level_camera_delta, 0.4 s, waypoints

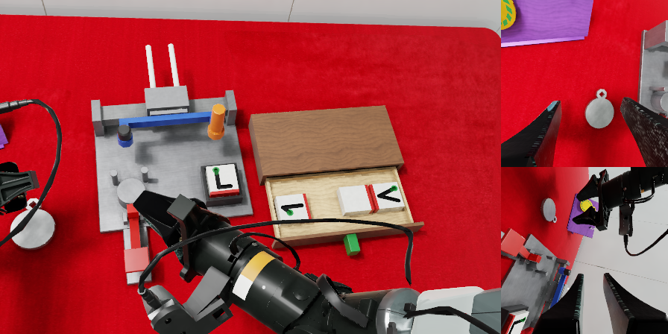R -38 527 229, -78 26 57, -29 -96 4, 25. L -245 617 277, 2 88 47, 95 -17 27, 74. Camera 690, 11 87 48, 99 -13 0

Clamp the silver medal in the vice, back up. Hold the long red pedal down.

R500500500500500500501 L536517483464514505501
